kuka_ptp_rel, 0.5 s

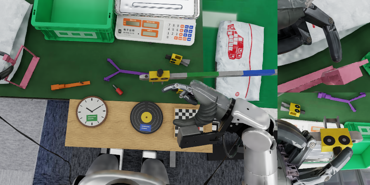R joints -20 -19 14 -124 20 55 -3, 302 -98 340, -15 69 -70, 88 42 23, 73, tips 78 110 125, 71 168 132, 26 100 80, 22 99 84, 8 124 87. L joints -25 46 -37 -49 29 -8 -28, 441 468 144, 44 -75 -50, -86 -51 1, 36, tips 42 -129 118, 23 -142 148, -11 -109 87, -17 -112 85, -26 -133 88. Camera 209 -22 908, 20 2 -98, 9 -100 0

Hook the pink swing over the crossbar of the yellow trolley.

R: GRIP(72.5)
L: PTP_REL {A1 -0.85, A2 -1.27, A3 -0.42, A4 1.00, A5 -0.59, A6 0.42, A7 0.03}
L: GRIP(40.2)
